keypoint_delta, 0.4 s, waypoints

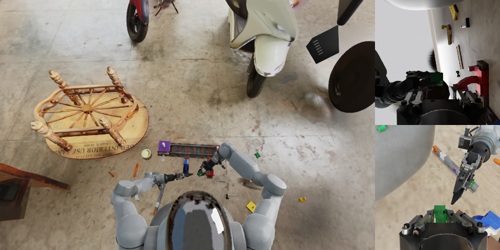R 68 1371 329, -58 74 -35, -63 -13 76, 22. L 13 1373 331, 99 3 16, -5 99 14, 42. Camera 1541, -1 88 47, 100 1 0

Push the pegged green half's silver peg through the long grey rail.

R500500500487497517514503484 L546500501500501498500501499
